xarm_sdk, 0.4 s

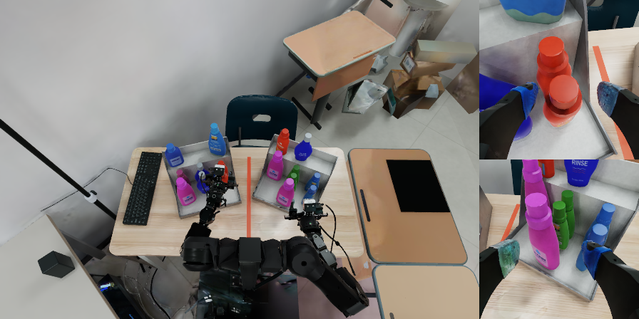R 262 -211 273, 93 8 -35, 9 -100 0, 60. L 425 127 184, 86 -7 -50, -9 -100 -1, 60. Camera -180 11 1345, 51 3 -86, 3 -100 -2
right.set_servo_cartesian([261.6, -211.3, 273.0, 179.3, -69.5, 6.0])
right.set_gripper_position(552)
left.set_servo_cartesian([425.2, 127.2, 184.5, -179.0, -60.2, -6.1])
left.set_gripper_position(556)

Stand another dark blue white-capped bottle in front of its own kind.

right.set_servo_cartesian([288.7, -218.6, 287.0, 179.8, -69.6, 7.9])
right.set_gripper_position(562)
left.set_servo_cartesian([405.9, 129.9, 203.5, -179.4, -59.5, -5.6])
left.set_gripper_position(558)
